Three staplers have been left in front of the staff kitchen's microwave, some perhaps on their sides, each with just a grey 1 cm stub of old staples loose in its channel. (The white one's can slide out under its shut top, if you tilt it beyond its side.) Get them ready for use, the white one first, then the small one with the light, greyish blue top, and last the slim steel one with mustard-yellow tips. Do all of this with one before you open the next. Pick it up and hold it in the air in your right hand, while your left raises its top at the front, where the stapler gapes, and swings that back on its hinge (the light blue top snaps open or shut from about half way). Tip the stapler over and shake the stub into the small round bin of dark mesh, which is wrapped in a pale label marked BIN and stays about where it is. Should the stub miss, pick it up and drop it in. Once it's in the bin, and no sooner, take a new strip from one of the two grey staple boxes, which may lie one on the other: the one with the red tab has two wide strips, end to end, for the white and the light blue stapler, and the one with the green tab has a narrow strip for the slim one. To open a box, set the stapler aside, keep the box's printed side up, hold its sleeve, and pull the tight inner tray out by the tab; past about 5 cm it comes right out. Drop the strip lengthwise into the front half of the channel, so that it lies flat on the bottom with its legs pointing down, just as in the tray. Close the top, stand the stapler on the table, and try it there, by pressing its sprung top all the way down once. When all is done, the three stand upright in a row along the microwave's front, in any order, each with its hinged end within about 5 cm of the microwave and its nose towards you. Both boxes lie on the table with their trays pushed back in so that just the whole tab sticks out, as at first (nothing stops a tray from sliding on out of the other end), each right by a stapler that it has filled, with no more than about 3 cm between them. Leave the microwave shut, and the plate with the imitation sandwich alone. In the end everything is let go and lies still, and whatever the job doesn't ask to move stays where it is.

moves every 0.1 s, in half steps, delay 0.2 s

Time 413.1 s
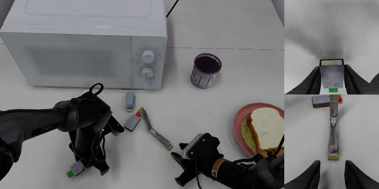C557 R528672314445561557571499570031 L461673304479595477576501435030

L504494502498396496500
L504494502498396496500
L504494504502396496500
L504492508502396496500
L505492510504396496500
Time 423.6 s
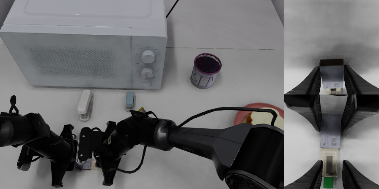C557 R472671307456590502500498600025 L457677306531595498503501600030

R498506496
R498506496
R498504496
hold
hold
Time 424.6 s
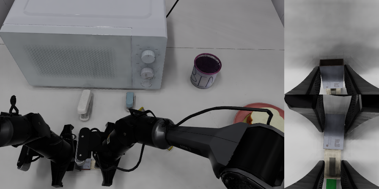C557 R471672306457590499499500600018 L457677306531595498503501600030

R496520504502506502500
R500522502
R502516500
R502512500
R500508500
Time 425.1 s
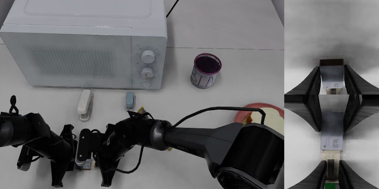C557 R471675306457590500502501600016 L457677306531595498503501600030

R500506500
R502504500
hold
hold
hold
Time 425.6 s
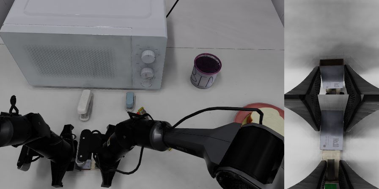C557 R471676306457590501503501600016 L457677306531595498503501600030

hold
hold
R498500498
hold
R498502498
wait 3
R500502500500500500490
R500502500500500500490
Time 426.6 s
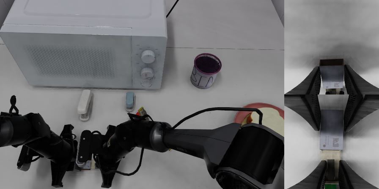C557 R471677306456590501503500600016 L457677306531595498503501600030

hold
hold
hold
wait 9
R502494500 L500502502500500500514
R502488500 L500502504500500500514
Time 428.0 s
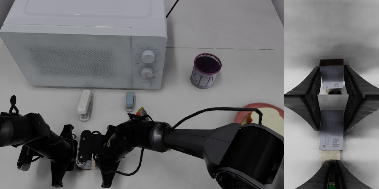C557 R471677306456590501503500600007 L457677306531595498503501600030

R506474502500502498500 L500494504500500500509
R512462503 L498488504
R543458513498516496500 L492470504
R572462526496526494500 L486452507
R604474538493544488500 L484442505
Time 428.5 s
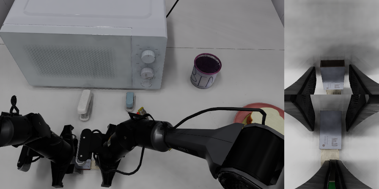C557 R472674306457590502505500600007 L457678306530595498502501600043

R623482549493554486500 L486442503
R631484552493562484500 L490458501
R631484554495566484500 L494472500
R629484554495566486500 L498482500
R631486552495564486500 L500484502
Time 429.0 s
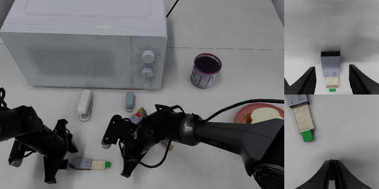C557 R493671313467594509536503593007 L455671306530595498502501600043

R617488543497552488500 L490468499508514502500
R600490536497540490500 L478456495512528505500
R565490522500524492500 L457436487521554513500
R539490512500512496500 L441422481527576518500
R520490507500506498500 L433416478531590524500
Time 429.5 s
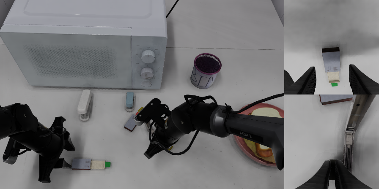C557 R515670321479596517568502573007 L452665306529596500510497599043

R512490503 L430418476532594526500
R512490503 L434422476532596526500
R510490503 L437426478534598526500
R510490503 L441434479534598526500
R508492504 L443438483534598528500
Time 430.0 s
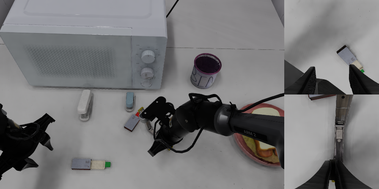C557 R518670322481597517570501571007 L440649302517598508567483573043

R506496504 L447446487534598528500
R502498502 L451454489534598526500
L462470494532594526500
L468486498532592526500
L482504499523574521500
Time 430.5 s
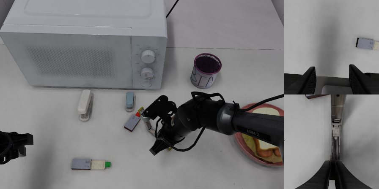C557 R519669322481597517571501571007 L428637299510597522599488510043

L492510506521558515500
L500508508514532505500
L502504508510514501500
L504500506506504500500
L504500504
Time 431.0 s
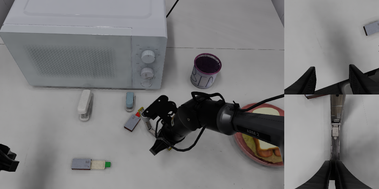C557 R519669322481597517571501571007 L424637299510595530594501466043

L504500504
L502500504
L502500504
L502500502
hold
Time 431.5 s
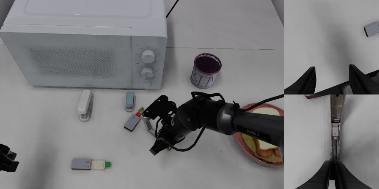C557 R519669322481597517571501571007 L424637299510594532594501466043

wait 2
R500502504
R500506506
R498512508
R499518510500500498500
R499522510
R499520510
R498514508
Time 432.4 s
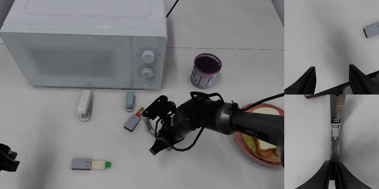C557 R519670323482597517571501571007 L424637299511594532594501466043

R499510510
R499506510
R498506508
R498506508
R498506508
R498506508
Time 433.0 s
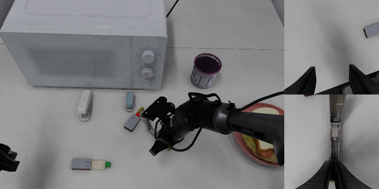C557 R519672323483597517571501571007 L424637299511594532594501466043

R498504504
hold
hold
hold
hold
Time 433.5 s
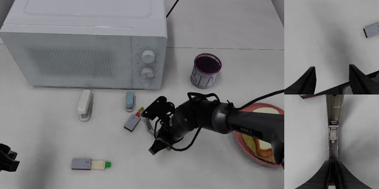C557 R519672324482597517571500571007 L424637299511594532594501466043

R500500500500498500513
R500500500500498500513
R500500500500500500507
hold
hold
hold
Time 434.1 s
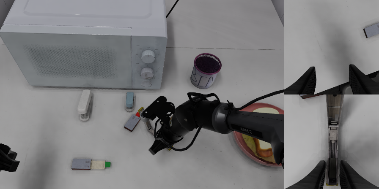C557 R519672324482597517571500571019 L424637299511594532594501466043

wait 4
R500500500502500502519
R502502500504498502519
R506508498519496509508
R512514493531494514500
R512514493543492523500
R510508495550492531500
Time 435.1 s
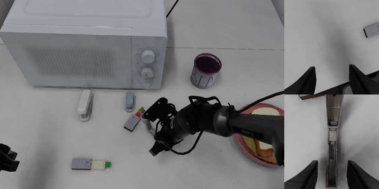C557 R519674324479595522571499571037 L424637299511594532594501466043

R508506496548494539500
R506504494543496548500
R505502490531498548500
R505504484523500547500
R505506484512500531500
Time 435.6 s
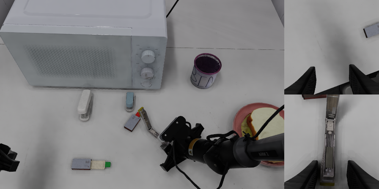C557 R522677322458576549569492572037 L424637299511594532594501466043

R503504486505500520500
R501504488500500508500
R501504490
R501504490
R502504492
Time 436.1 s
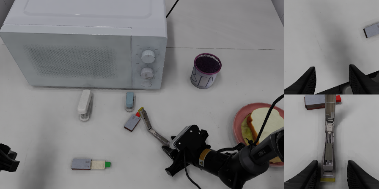C557 R523677322445563555571499571037 L424637299511594532594501466043

R502504492
R502504494
R500504496498500500470
R500504496498500500470
R502504498498500498484
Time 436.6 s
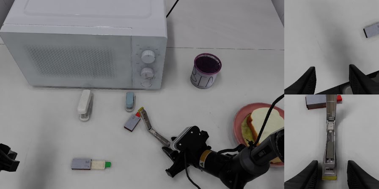C557 R523677321445563555571500571030 L424637299511594532594501466043

R502504498498500498490
R502504498498500498490
R502504498498500498490
hold
R502504498
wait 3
R500492498 L521504509500508494460
R500482500 L539508518497514486460
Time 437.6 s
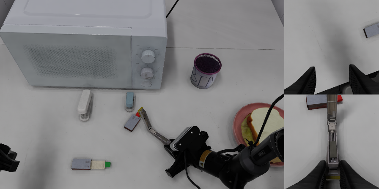C557 R523677321445562555571500571018 L424637299511594532594501466043

R482468495500488500490 L576522534496532472473
R463458490502478502490 L605534548494544460493
R429460482504454504490 L622546557495556450500
R403460480508436508490 L626552561497560446500
R393462478511430509490 L622560561499560444500
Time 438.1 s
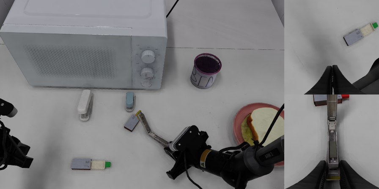C557 R522676318444567548566501575018 L437642304532592525585484450000

R396470474509432510490 L620562561501558446500
R425478478506452508490 L614564557501550450500
R449480487504470508490 L609562550501546454500
R468480498504486508490 L584544533500534466500
R476480503504494508490 L559526519501522476500
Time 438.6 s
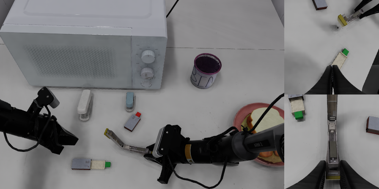C557 R505674312428566521529501596018 L463659317570572500546455424000

R480478505505496510490 L532508506501512486500
R480478505505496510490 L520500501500508492500
R480478507505496510490 L512496497500506494500
R480478507505498510490 L510494495498506494500
R482480505503498510490 L510494495498504494500
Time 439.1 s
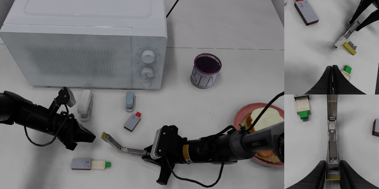C557 R505674312428567520528500596018 L469663320575566495537452420000

R486484501502498508490 L510494495498504494500
R490488501502498506490 L508496496
R496492500 L506498498
R498494502
hold
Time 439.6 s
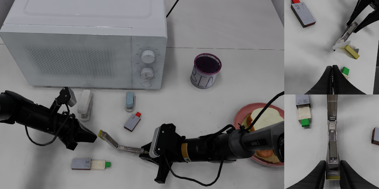C557 R502672312426564520526500596018 L470662319577564493534451420000

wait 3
L506498498
L512494497
L524488495502498500500
L532482492502494498500
L541474490502494500500
L547474487502494502500
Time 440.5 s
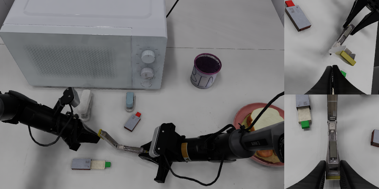C557 R502671313425563520526500596018 L474661318578563492532451419000

L553478485
L555484483
L557496487
L557506489498494502500
L554516493500494502500
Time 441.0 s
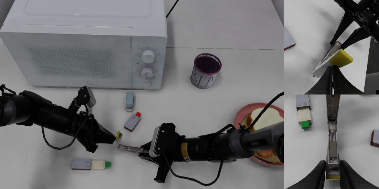C557 R502671313425563520526500596018 L485657316578563493532452419000

L548524497500494502500
L536530498
L528530498
L520528499
L516528499
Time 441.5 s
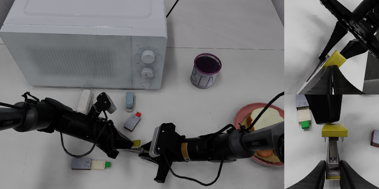C557 R502671313425563520526500596018 L497660313578562494533451420000

L508524502
L502518502
L498512502
L496510502
L494510502
